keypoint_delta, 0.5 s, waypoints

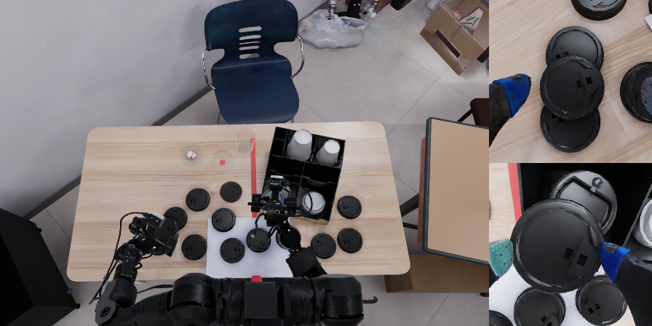R 97 1185 353, 3 87 49, 100 1 -8, 75. L -270 1196 260, 31 75 59, 88 1 -48, 94. Camera 1293, 0 92 38, 100 0 0

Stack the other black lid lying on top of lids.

R525508539515500499489499498 L487537509502498498503500500
